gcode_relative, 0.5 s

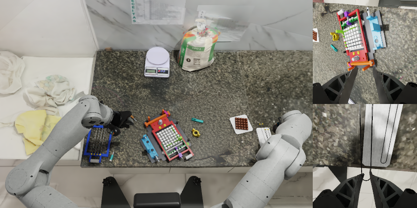R 342 -585 96, -15 -2 -99, 10 -99 0, 16. L 444 106 212, 13 -54 -83, -20 81 -55, 31. Camera 8 12 1236, 47 -2 -88, -2 -100 2

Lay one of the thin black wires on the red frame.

T1 G91 G1 X15.7 Y53.5 Z2.9 A-0.4 B0.4 C20.3 S11.7
T2 G91 G1 X0.0 Y0.0 Z0.0 A0.0 B0.0 C0.0 S31.2
